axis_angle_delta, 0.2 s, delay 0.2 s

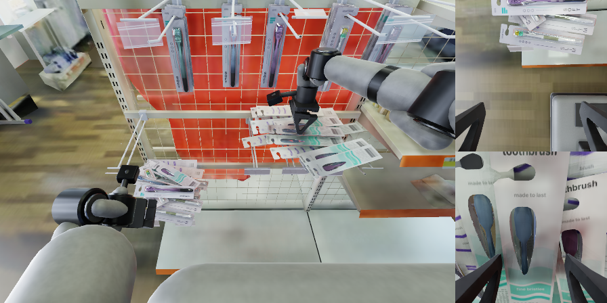R 619 -163 842, -12 0 -99, 99 -8 -12, 59. L 360 309 755, 44 8 -89, 0 -100 -9, 89. Base. Camera 64 59 1296, 70 0 -72, 0 -100 0

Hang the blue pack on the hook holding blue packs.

right position: -0.3 0.0 -1.1; rotation: 0.14 0.97 -0.20 0.6; gripper: 6.0
left position: 0.0 0.0 0.0
base: 0.0 0.0 0.0
